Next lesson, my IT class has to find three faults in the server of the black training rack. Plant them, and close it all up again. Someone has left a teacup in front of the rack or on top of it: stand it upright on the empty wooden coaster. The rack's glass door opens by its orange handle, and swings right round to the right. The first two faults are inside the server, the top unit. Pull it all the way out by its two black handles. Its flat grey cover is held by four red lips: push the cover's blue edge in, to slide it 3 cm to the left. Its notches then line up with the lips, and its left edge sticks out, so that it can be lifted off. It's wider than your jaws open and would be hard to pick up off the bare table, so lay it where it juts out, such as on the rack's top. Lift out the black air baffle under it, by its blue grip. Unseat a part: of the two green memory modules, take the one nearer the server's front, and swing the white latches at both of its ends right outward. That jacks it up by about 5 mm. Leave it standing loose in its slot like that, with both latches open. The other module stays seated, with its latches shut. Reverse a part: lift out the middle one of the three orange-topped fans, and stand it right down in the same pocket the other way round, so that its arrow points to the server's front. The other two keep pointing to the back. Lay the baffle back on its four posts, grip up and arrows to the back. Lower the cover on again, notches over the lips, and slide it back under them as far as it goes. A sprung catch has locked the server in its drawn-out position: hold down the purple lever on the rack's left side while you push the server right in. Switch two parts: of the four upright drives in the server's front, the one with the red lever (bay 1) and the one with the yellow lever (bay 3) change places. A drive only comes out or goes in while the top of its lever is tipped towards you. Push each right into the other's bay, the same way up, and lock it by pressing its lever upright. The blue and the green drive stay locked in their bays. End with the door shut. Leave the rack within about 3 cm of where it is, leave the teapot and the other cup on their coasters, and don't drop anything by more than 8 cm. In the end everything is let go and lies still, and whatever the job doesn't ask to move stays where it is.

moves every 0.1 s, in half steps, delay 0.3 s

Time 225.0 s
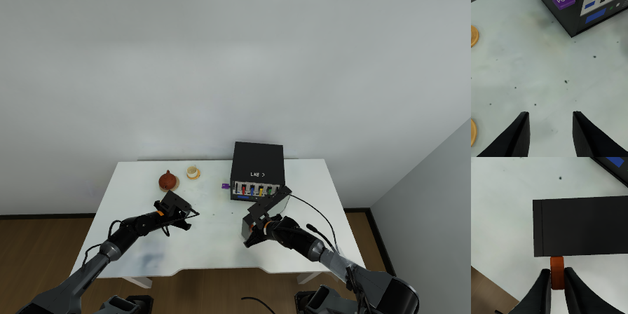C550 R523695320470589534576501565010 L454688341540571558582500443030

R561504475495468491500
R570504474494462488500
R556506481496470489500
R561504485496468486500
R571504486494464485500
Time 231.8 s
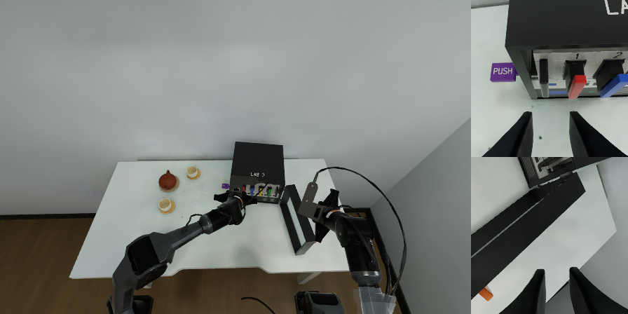C550 R570663329499579561544445571016 L502690361506572569600500491026

R454492535502528548500 L494504508
R457502534498528547500 L494504508
R458510533493526546500 L495506506
R458524530487526544500 L495506506
R460528527487526541500 L495504503
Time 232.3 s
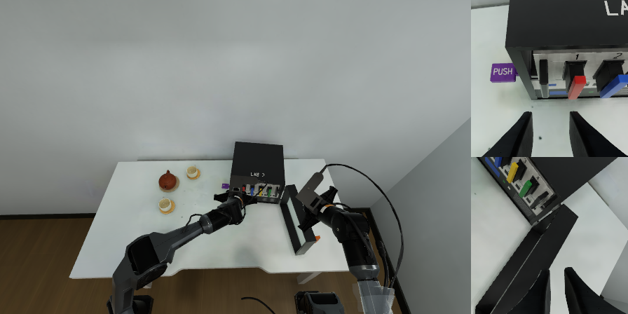C550 R562663335488576563571461559011 L502690361506571570600500491026

R469522519490520531500 L496502502
R475520515491516524495 L496502502
R477516515492512519495 L496502502
R479516514493512518500 L496502502
R480514512495510516500 L496502502
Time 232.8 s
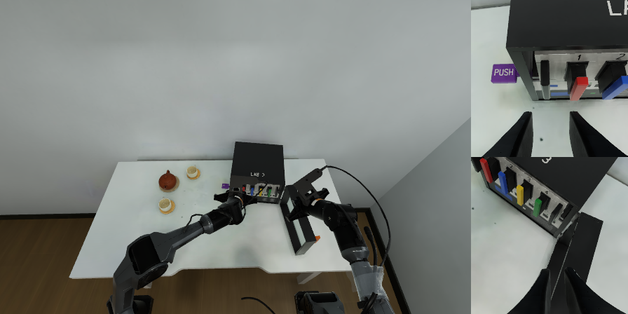C550 R556669339481579559585484550006 L502690362505571570600501492026

R482512509494510513500 L496502502
R484508507496508512500 L496502502
R484506507496508512496 L496502502
R485506509496508512500
R485506509496506512500
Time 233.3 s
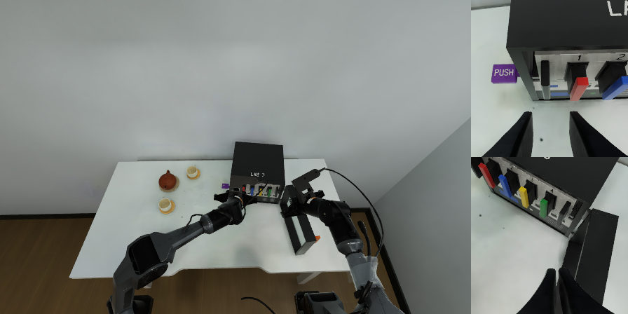C550 R554674340478581555589494545002 L502690362505571570600501492026

R488502506498504509500
R491498505502502507500
R493494505503502505500
R495492503
R495492503
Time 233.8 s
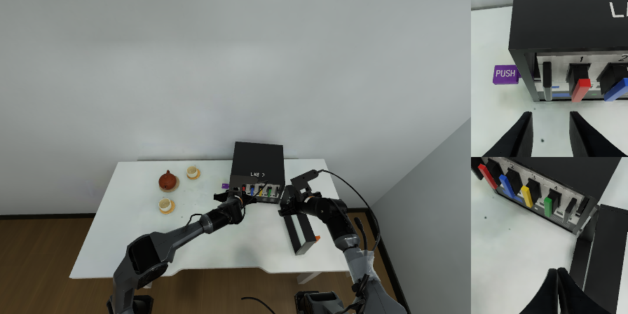C550 R552676341476582553591499542000 L502690362505571570600501492026

R495492503
R495492503
R495492503
R495492503
R496494502
R497494503
R499496502
R498496499
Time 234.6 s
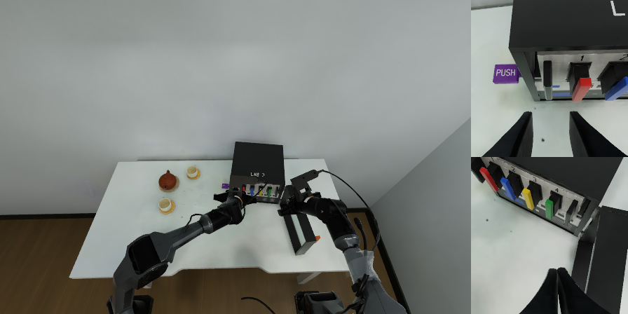C550 R552676341475581554591500541000 L502691362505571570600501492026

R498496499
R500496500
R500496500
R500496500
R498496499
R498496499
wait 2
L500514518
L502526533
L505526535503502500500
L508522538
L512514533504504498500
L514510527504506495500
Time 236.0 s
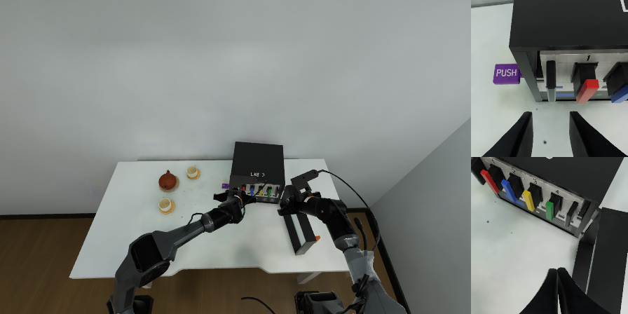C550 R552675342475580554591501541000 L500695365503572569600503493026

L514508524504506495500
L514506521503506497500
L513504516
L511504514
L514504514
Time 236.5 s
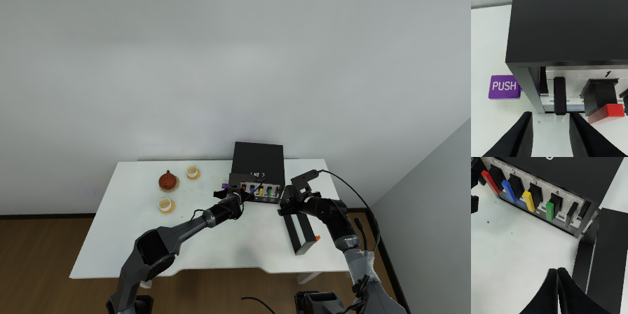C550 R552675341475580554591501541000 L500698370503571570600502493026

L513504516
L513502513
L512498510
L512496507
L512494504503504497474
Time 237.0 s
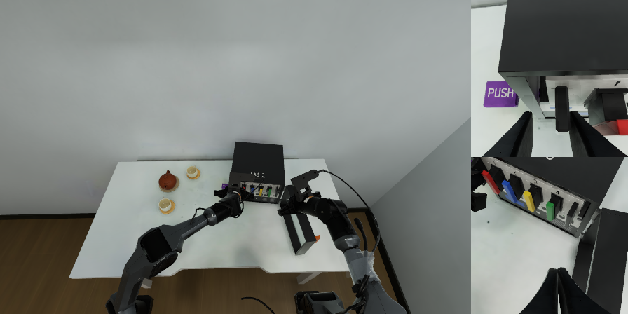C550 R552675341475580554591501541000 L500701372503571570600503493026

L513494503503504497474
L507494504501502498488
L502494504501500498493
L499494504502500501492
L500494503502500501492
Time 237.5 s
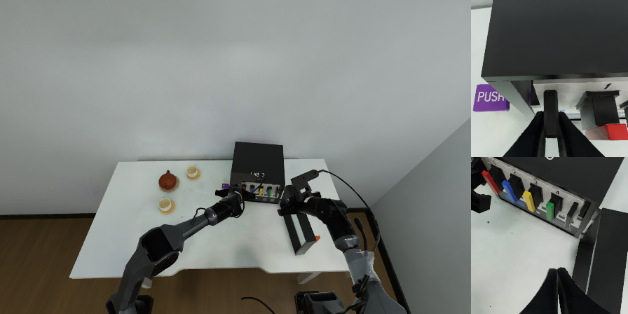C550 R552675341475580554591501541000 L502701372506571570600501491008

L500494503
L499494504
L502494504
L502494504
L502494504
L502494504
L502494504
L502494504
L502494504
L502494504
L502494504
L502494504
L502494504
L500496474
L497498443
L493500435
L494500415
L493500407
L494500415
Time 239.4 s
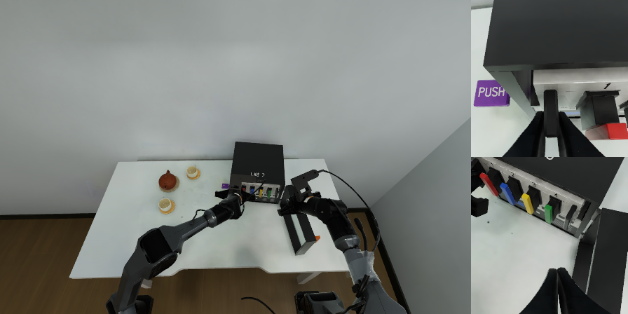C550 R552675341475580554591501541000 L502701368506570571600501491008

L492500411497500500492
L492500406
L494500412
L492502408
L492502403
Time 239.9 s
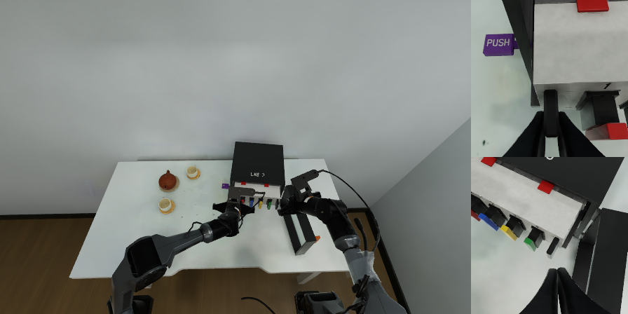C550 R552675341475580554591501541000 L500701354506570571600501491008

L492502411
L491502407
L492502406
L492502411
L492502418
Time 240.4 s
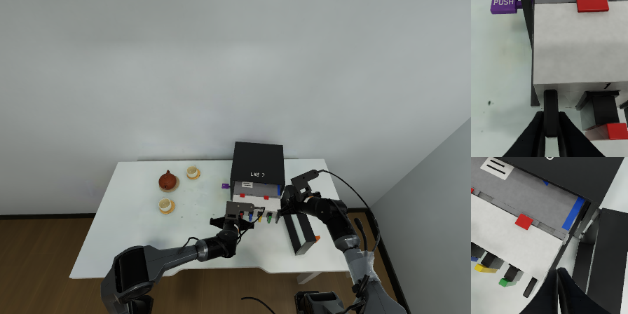C550 R552675341475580554591501541000 L499701340506570571600501491008

L494502428
L495500437
L494500444
L496500451
L497500456
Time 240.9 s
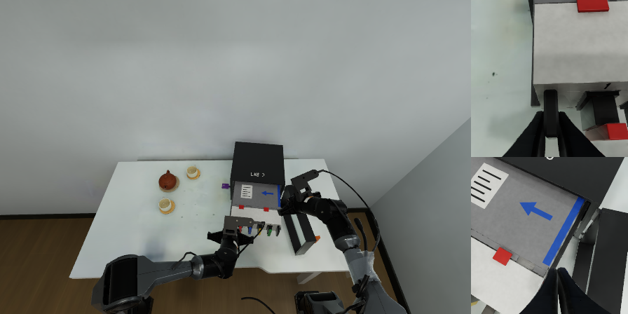C550 R552675341475580554591501541000 L498701327505570571600501491008

L497500459
L497500459
L497500459
L496500461
L497500469
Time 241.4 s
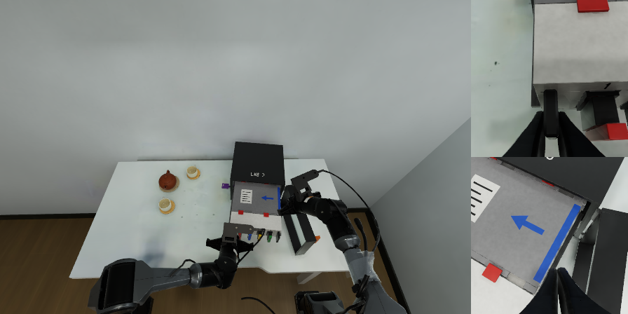C550 R552675341475580554591501541000 L497701322505569572600502492008

L497500475
L499500479
L498500480
L498500480
L498500480
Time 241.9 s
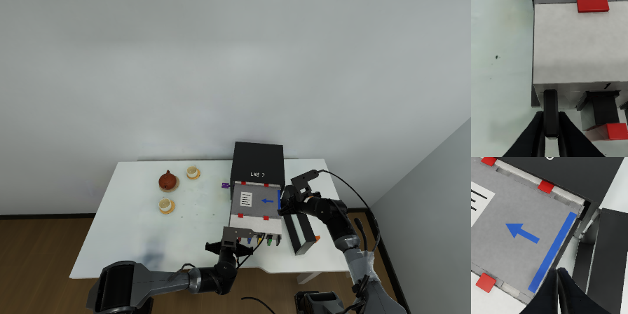C550 R552675341475580554591501541000 L497701320505569572600502492008

L498500480
L498500480
L498500483
L498500483
L498500483
L498500483
L498500483
L498500483
L498500483
L498500483
L498500483
L498500483
L498500483497502500517
L498500483497502500517
L500500484497502500513
L495506496
L492508501
L492508501
L493508502
L487490484496498499500
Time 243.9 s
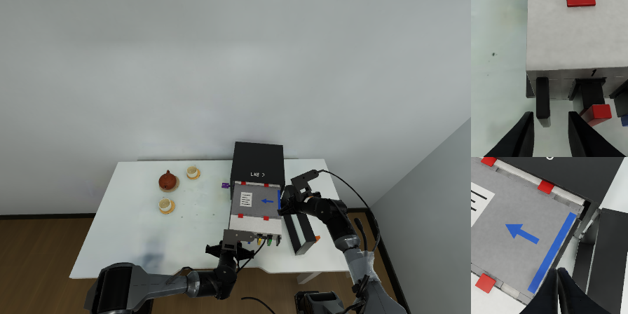C550 R552675341475580554591501541000 L498700317507569572599501490024

L482474465
R505526517487502494500 L460474460487502487500
R509550533475502487500 L441486465481506479500
R510556532472502487500 L445500479481506479500
R513568529470502486500 L449508484479506472500
R511576527470502486500 L445508489477506465500
R509558520478500489500 L459508493482504475500
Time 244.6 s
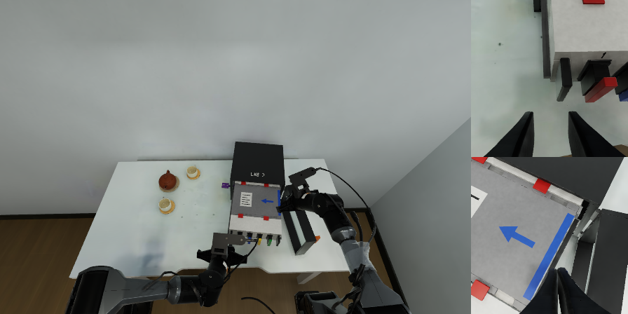C550 R552680346479586547592501540000 L490694310515573567599491488024

R507554511485500493500 L464506497483502470500
R503550503493500496500 L464504499482500465500
R503538500 L459504506483496455500
R503528500 L460504508482492452500
R503516500 L466502513485488452500
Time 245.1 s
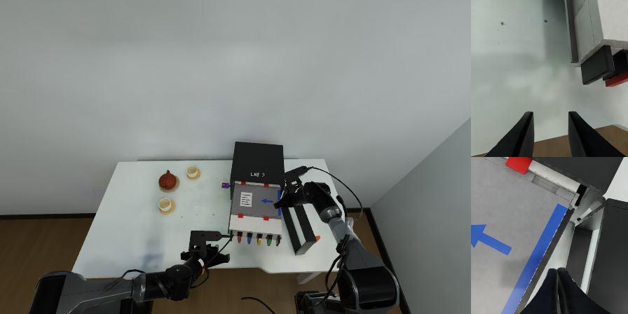C550 R554690349484592536592501539000 L480695309530576558595470490024

R503512500 L471498520488486451500
R501512498 L476496529491484451500
R503514500 L481496536491482451500
R503512500 L489494545494480451500
R501512498 L493490553495478452500
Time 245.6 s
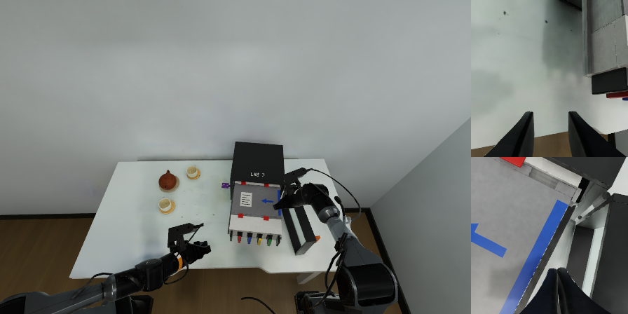C550 R554692349484592536592501539000 L471696312547568555581442502024

R501514498 L501488568496478451500
R501514498 L507492580498478452500
R503512500 L512494590501480454500
R501512498 L517492594504482457500
R501512498 L516490585505486463500
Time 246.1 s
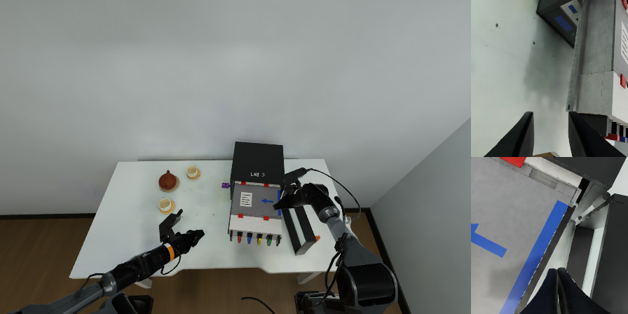C550 R554692349484592536592501539000 L469695323558555561558420517024

R501512498 L522484587509488466505
R503512500 L525482593512488466505
R503512500 L527482597512488466500
R503512500 L516482575511490473500
R503510500 L516482575515490476500
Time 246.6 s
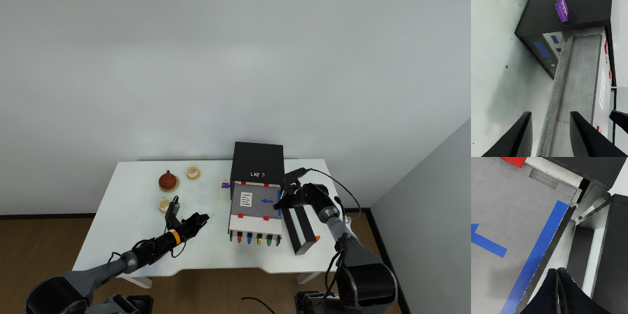C550 R554692349484592536592501539000 L474696339563541566536409521028

R503510500 L520486580517490475500
R503510500 L523486589519490474500
R503510500 L515484574518492478500
R503508497 L511484563515492481500
R503506497 L507486558515492484500
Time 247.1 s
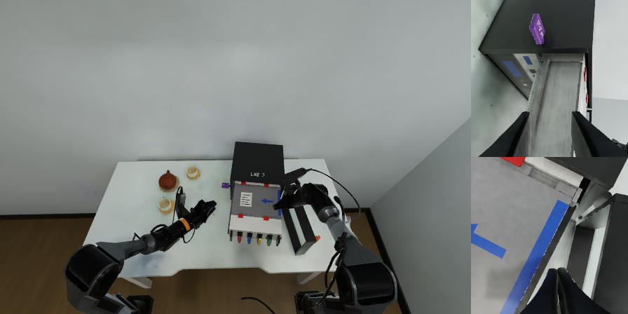C550 R554693349484592536592501539000 L481696353566527571521404517028

R501504498 L505488553514492486500
L502488548513492487500
L497488542512494489500
L497488536512494489500
L493488533510494490500
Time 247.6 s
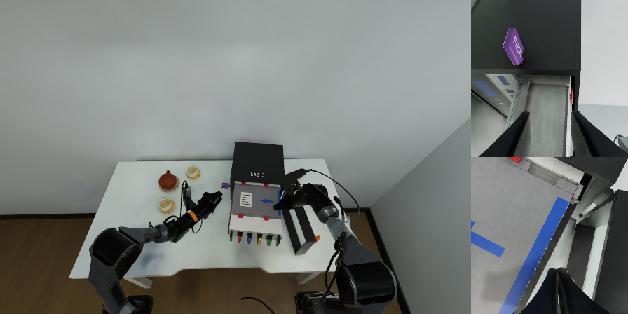C550 R554694349484592535592501539000 L486696362566517573512401512028

L493488531510494490500
L492488532510492490500
L492490532508492491500
L489490527508494494500
L488490518507494495500
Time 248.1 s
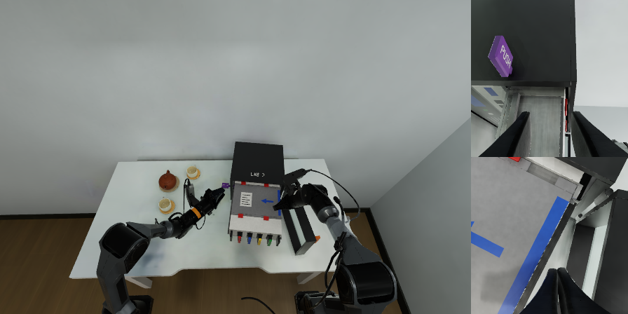C550 R554694349484592535592501539000 L488695366566511574508401508028

L486492514507494495500
L486492514507496495500
L486492514507496495500
L486492514507496495500
L486490514505496497500
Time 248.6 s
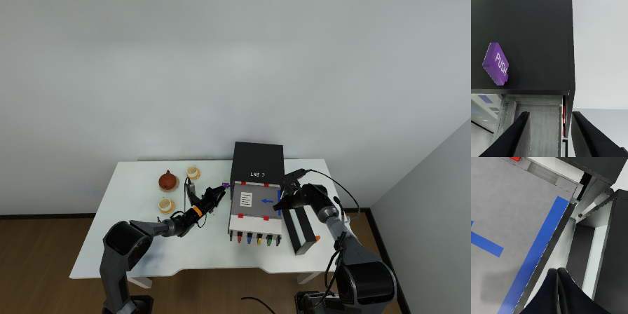C550 R554694349484592535592501539000 L489695368566510574506401508028

L484490513505496497500
L486490511505494497500
L486492511505494497500
L484492513505496497500
L484492513505496497500
L484492513505496497500
L486492511505494497500
R497500500 L486492511505494497500
R494500501 L484492513505496497500
R485500503 L486492511505496497500
R476498504 L486492511505496497500
R471498504 L484492513505496497500
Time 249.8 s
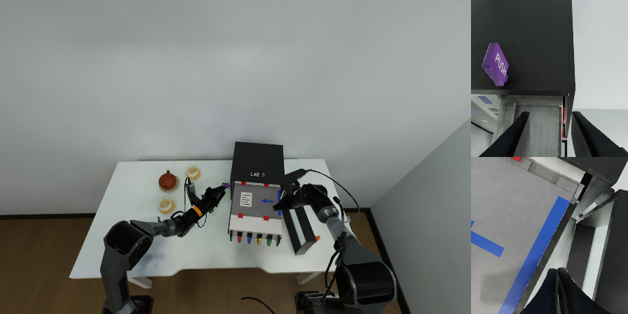C550 R553694349484592535592501540000 L489695368566510575506400507028

R467494506 L484492513505496497500
R464492509 L486492511505496497500
R464490512 L486492511505496497500
R464490512 L486492511505496497500
R466490511 L484492513505494497500
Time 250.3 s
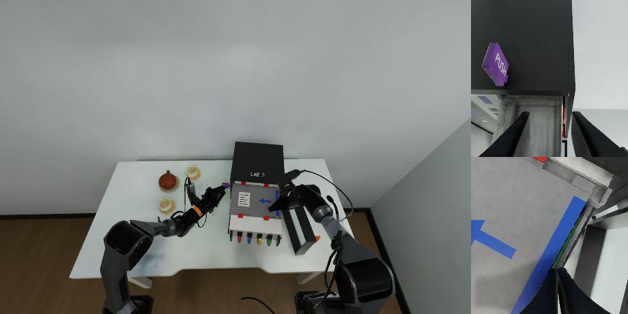C550 R548695348485593533591500541000 L489695368566510575506400507028

R477490509 L484492513505494497500
R487490510 L486492511505496497500
R488490508 L486492511505496497500
R487490507 L484492513505496497500
R487488507 L486492511505496497500
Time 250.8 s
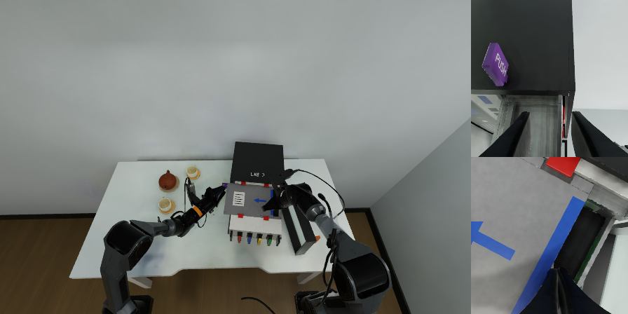C550 R544695349487593534592499540000 L489695368566510575506400507028

R487488507 L486492511505496497500
R499476504503500505500 L486492511505494497500
R509466502503500505500 L484492513505494497500
R510436475517500511500 L486492511505496497500
R507410447529502516500 L486492511505496497500
R505398424536502519500 L484492513505496497500
R502398419539502522500 L484492513505496497500
R499404422536502522500 L486492511505496497500
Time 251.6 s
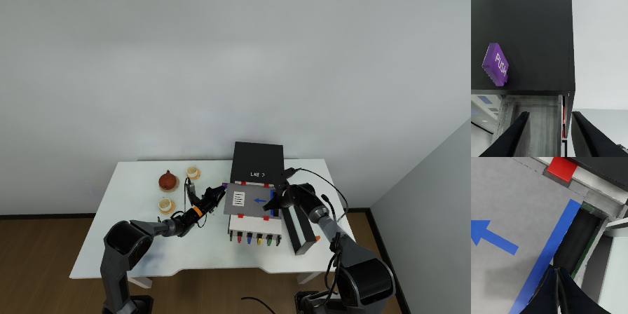C550 R544688346483590540591499541000 L489695368566510575506400507028

R495412427535502521500 L486492511505496497500
R495442452521502515500 L486492511505496497500
R496470476511504509500 L484492513505494497500
R499488494503504505500 L484492513505494497500
R501494498 L486492511505496497500
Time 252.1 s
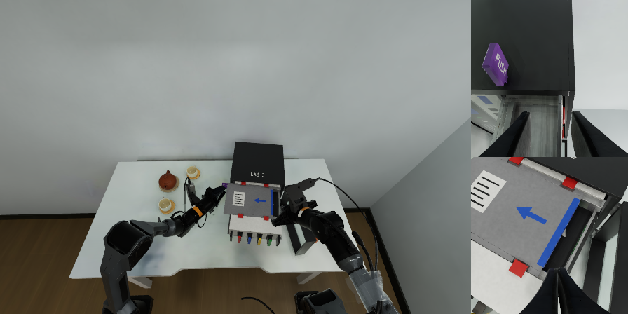C550 R545670331473575560591500541000 L489695368566510575506400507028

R501494498 L486492511505496497500
R501492498 L486492511505496497500
R500492500 L484492513505496497500
R502492501 L484492513505496497500
R502490501 L486492511505496497500
R500492500 L486492511505496497500
R500492500 L486492511505496497500
R500492500 L484492513505494497500
R500492500 L484492513505494497500
R501492498 L501490514505502497500
R500492500 L513490516505506497500
R500492500 L517492517505508497500
R500492500 L517498514504508498500
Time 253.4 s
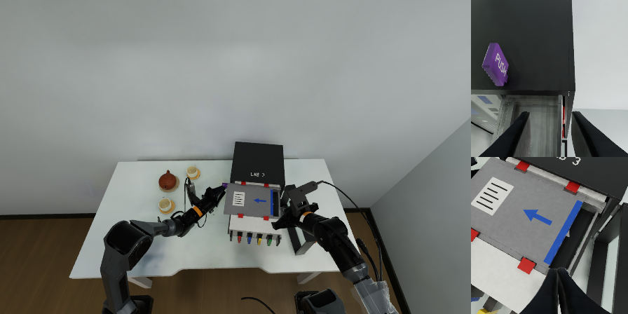C550 R544670330473575561591500541000 L489695369566509575506400507028

R502492501 L511500512503506497500
R500492500 L510502510
R500492500 L509500508
R501492498 L511500506
R500492500 L513500506501500498500
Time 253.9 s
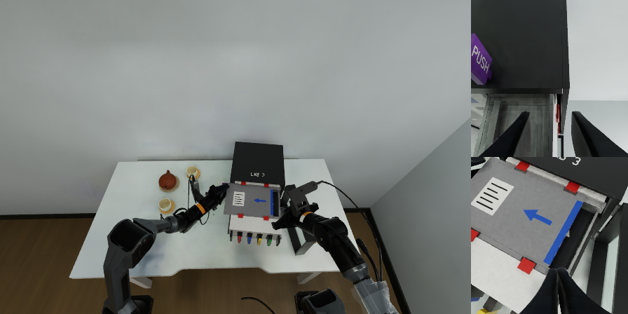C550 R544670330473575561591500541000 L494694370570507571505400505028

R500494500 L506500508
R502494501 L498500512
R502494501 L494500511
R500494500 L491500511
R500494500 L491498511
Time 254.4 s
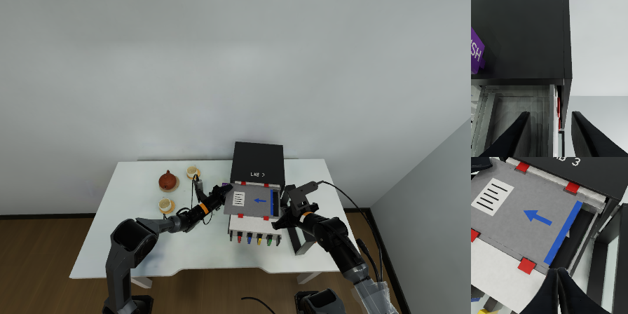C550 R544670330472574561591500541000 L497694369572508569506400505028

R500494500 L491498511
R500494500 L491500511
R502494501 L491498511
R500494500 L491498511
R500494500 L491498511
R500494500 L491498511
R500494500 L491498511
R500494500 L491498508
R500494500 L492496506
R500494500 L492494506
R502496501 L493494505
L493494505
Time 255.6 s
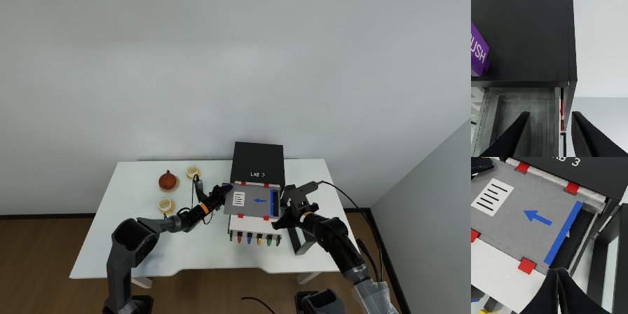C550 R544669330472574561591501540000 L497695370571508570506400506028

L493494505
L493494505
L493494505
L495496503
L497498503
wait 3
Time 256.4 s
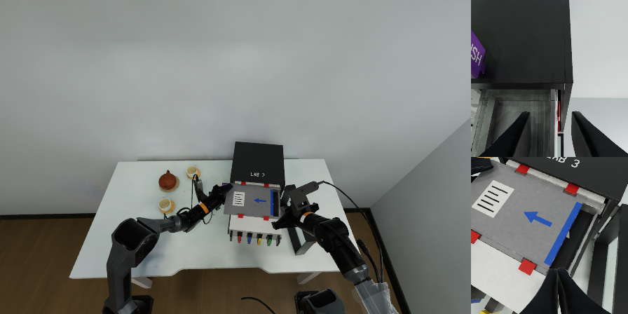C550 R544669330472574561592501540000 L497694370571507570505400505028

hold
hold
L500500500501500498471
L500500500501500498471
L500498500500500500485
L498506499
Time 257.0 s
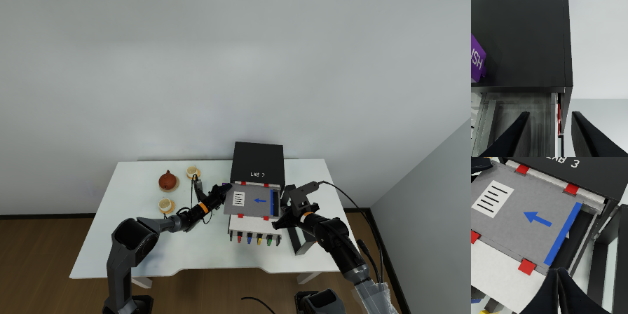C550 R544669330472574562592501540000 L496694371571507570505400505015

L498508499
L498508499
L496508499
L490508500
L493508499
L494508498
L494498498
L494488498
L494472498498500499497
L494458498498500493498
L494448498499500489497
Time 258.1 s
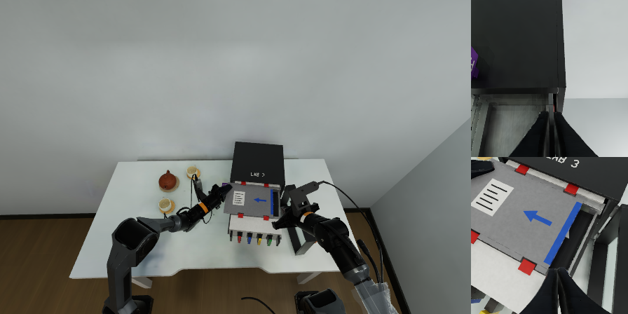C550 R544669330472574562592501540000 L496693371571505570503400504003

L495440496500502484497
L498454496500502487497
L501468496499502492497
L501478496499502494497
L504480495
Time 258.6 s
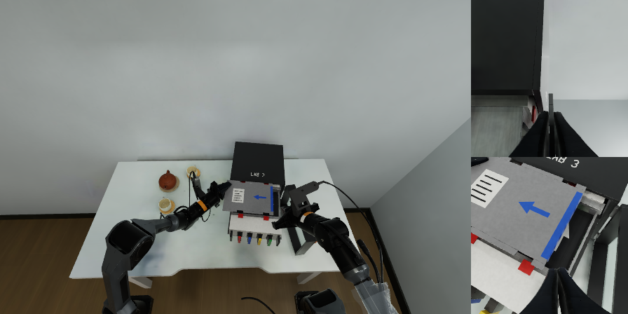C550 R544669330472574562592501540000 L495687371571503571499400504003

L504480495
L504480495
L504480495
L504480495
L504480495
L503484497
L503490497
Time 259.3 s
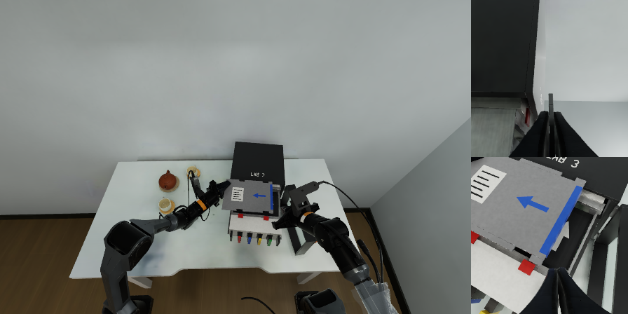C550 R544669330472574562592501540000 L495686371570502571498400505003

L501496498
hold
hold
L499498530502496501497
L498496560502490501497
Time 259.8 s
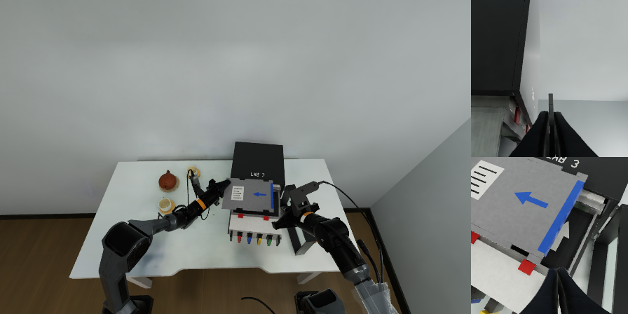C550 R544669330472574562592501540000 L495684371571501571497400505003

L497498564502488501497
L493510572497486503497
L490514579497484503497
L490514572497484503497
L489512576499484504497
L490510582499484504497
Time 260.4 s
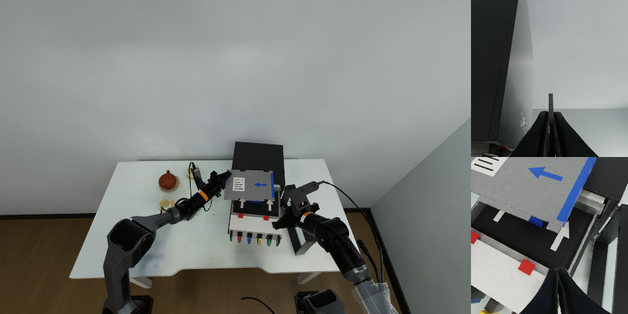C550 R544669330472574562592501540000 L495681383567499574497400502003

L490510572499486504497
R489506507498508499520 L488510575499484502497
R479512514496516499520 L488510581499482502497
R476514517494518498513 L490512572499484502497
R471522523493526496524 L490516566497486503497
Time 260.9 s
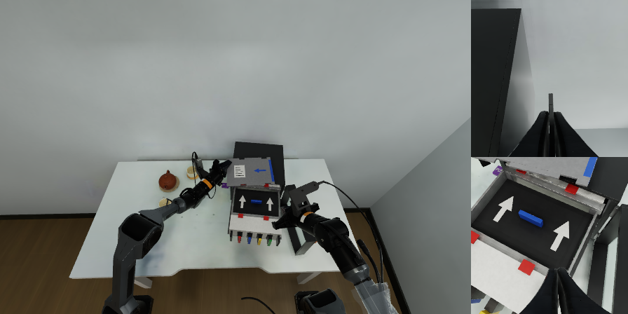C550 R544669330472574562592501540006 L494681398560500580499400501003

R462530528490530497524 L491518562499488504497
R455534530488538498536 L493528546499490504497
R456538531488542496525 L493536531497492503497
R472530521491532495512 L494534513
R478526518492528494500 L496530507
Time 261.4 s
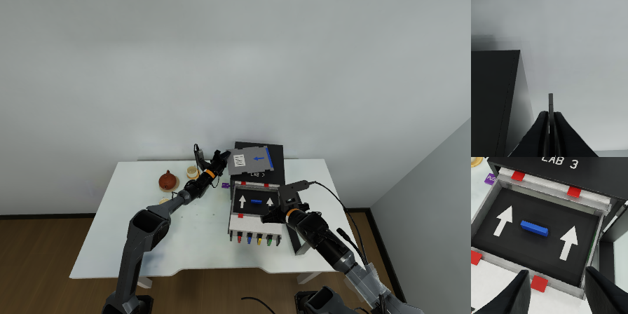C550 R536672335482576562597503523054 L493682411553500585500400500003

R479524516492526494500 L496522505
R477524515491526495500 L496518505
R483524512492522494500 L497516503
R489518507492518494500 L497512503
R493516505495514493500 L496508502
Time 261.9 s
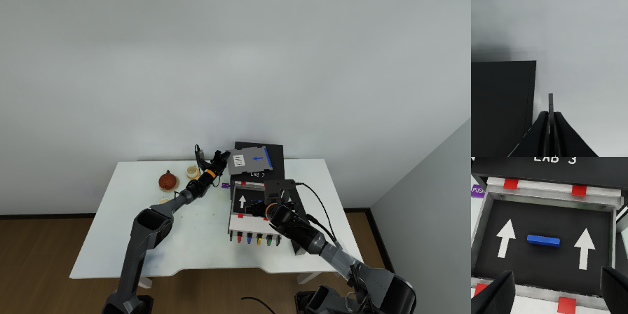C550 R528677340495580560600504504066 L493686413552502586501400501003

R493516505495512493500 L497508503
R493516505496512492500 L497508503
R493516505496512492500 L496508502
R496514505496514492500 L496506502
R500512503496510492500 L497506503
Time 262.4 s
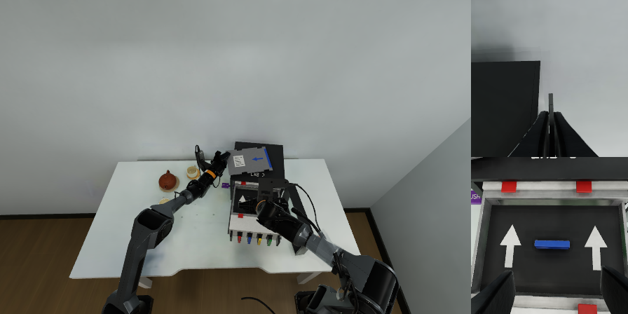C550 R525679341500581558600504495066 L493687413551502586501400502003

R503510500498506493500 L496508502
R505508497498504493500 L496508502
R507508498498504493500 L497508503
R508508496498502493500 L496508502
R508508496498502493500 L496508502
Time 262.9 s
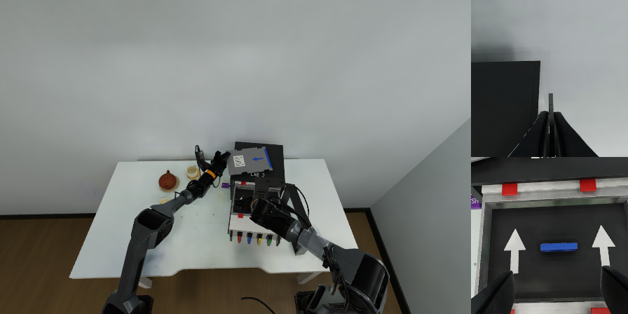C550 R523680343503582557599504490066 L493687413551502586501400502003

R508508496498502493500 L497508503
R508508496498504493500 L496508502
R509508495498504493500 L496508502
R508508496498502493500 L497508503
R508508496498502493500 L497508503
R508508496498502493500 L496508502
R509508495498504493500 L496508502
R508508496498504493500 L497508503
R509526508498502493500 L496508502
R509544520498502493500 L496506502
R510558529498502493500 L496508502
R512562530498502493500 L496508502
R509550523498500493500 L496508502
